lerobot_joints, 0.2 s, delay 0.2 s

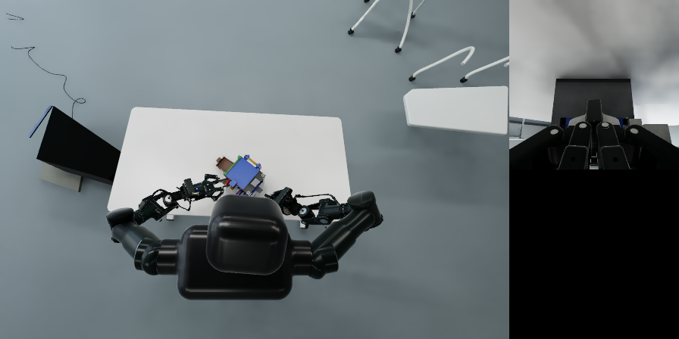R joints 55 -41 -26 109 -113 -8 -25, 275 -113 68, 44 56 -71, -79 62 0, 3. L joints -26 30 -15 -70 127 35 -29, 325 81 122, 39 -89 -24, -92 -39 -2, 29. Camera 10 -45 1283, 31 0 -95, 2 -100 1
{"right_j1.pos": 55.5, "right_j2.pos": -40.7, "right_j3.pos": -25.9, "right_j4.pos": 108.9, "right_j5.pos": -113.4, "right_j6.pos": -7.8, "right_j7.pos": -25.3, "right_grip.pos": 3, "left_j1.pos": -26.4, "left_j2.pos": 30.3, "left_j3.pos": -14.8, "left_j4.pos": -69.5, "left_j5.pos": 126.7, "left_j6.pos": 35.1, "left_j7.pos": -28.5, "left_grip.pos": 33}

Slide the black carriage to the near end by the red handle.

{"right_j1.pos": 55.5, "right_j2.pos": -40.7, "right_j3.pos": -25.9, "right_j4.pos": 108.9, "right_j5.pos": -113.4, "right_j6.pos": -7.8, "right_j7.pos": -25.3, "right_grip.pos": 3, "left_j1.pos": -24.3, "left_j2.pos": 29.9, "left_j3.pos": -16.0, "left_j4.pos": -72.9, "left_j5.pos": 130.1, "left_j6.pos": 32.7, "left_j7.pos": -26.4, "left_grip.pos": 32}
